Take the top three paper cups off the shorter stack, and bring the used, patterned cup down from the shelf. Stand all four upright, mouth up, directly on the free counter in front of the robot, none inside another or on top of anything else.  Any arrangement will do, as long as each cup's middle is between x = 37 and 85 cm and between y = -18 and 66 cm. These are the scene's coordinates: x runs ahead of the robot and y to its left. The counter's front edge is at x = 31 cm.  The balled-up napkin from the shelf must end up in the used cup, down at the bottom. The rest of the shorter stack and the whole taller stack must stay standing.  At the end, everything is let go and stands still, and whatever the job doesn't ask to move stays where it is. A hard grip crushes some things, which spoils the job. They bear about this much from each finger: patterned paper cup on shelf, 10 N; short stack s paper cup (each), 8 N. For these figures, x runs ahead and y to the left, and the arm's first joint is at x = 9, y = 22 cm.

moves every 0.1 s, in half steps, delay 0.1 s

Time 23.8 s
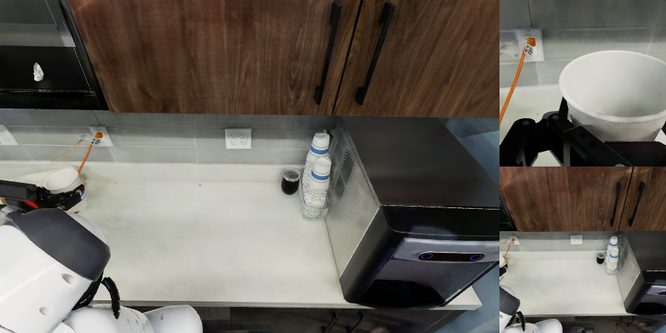C544 R366655393517528594598497483080e439573276

R491592510505498505500
R494574509505498505500
R493578511505498505500
R491582510505498505500
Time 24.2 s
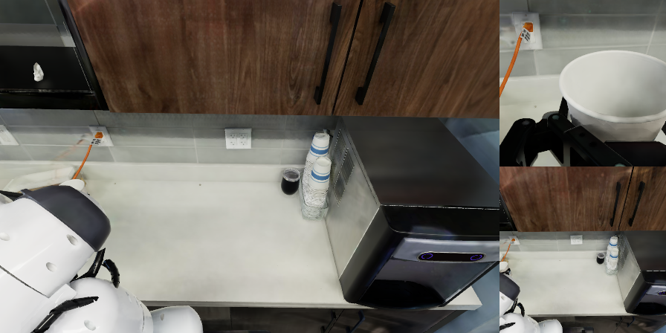C544 R366666393518528594598497483080e435573286

R489592510504498507500
R488576507504498507500
R487580509502498509500
R483582510504496509500
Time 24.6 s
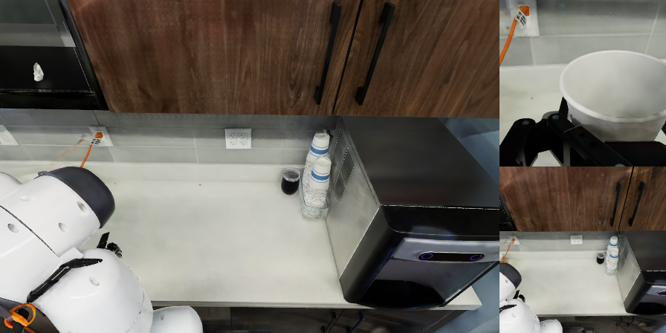C544 R366678394518527595598496482080e431575298

R481590512504496509500
R479572509504496509500
R478580507502498509500
R477582509502498509500
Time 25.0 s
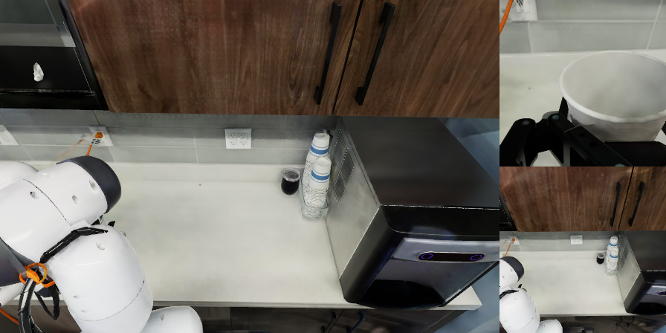C544 R367689394518527595598496482080e428579310

R477592509504498509500
R477574509504498509500
R477580509504498509500
R477584511503498511500
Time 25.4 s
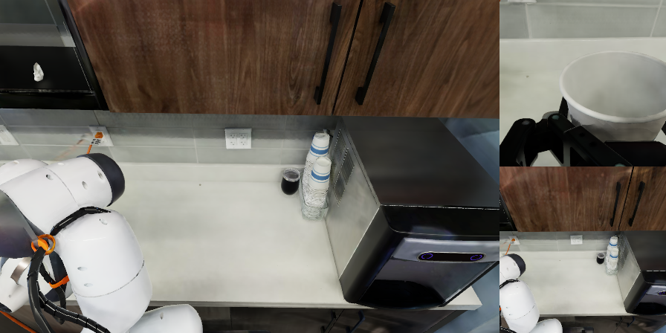C544 R366701394519527595598495482080e423585322

R477592511503496511500
R479574509503496511500
R480578507503498511500
R480578507503498511500
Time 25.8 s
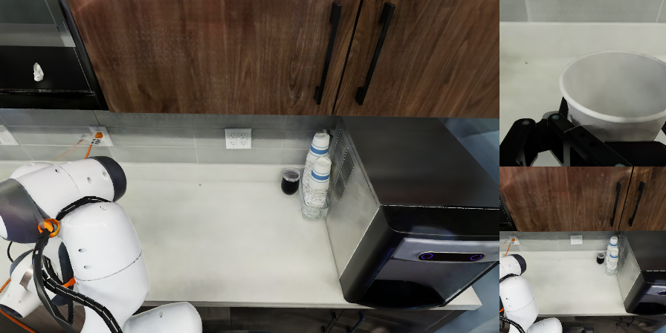C544 R366713395518527595598495482080e418593331

R477580509503498511500
R478564507504496509500
R480558507504496509500
R480550505505496512500
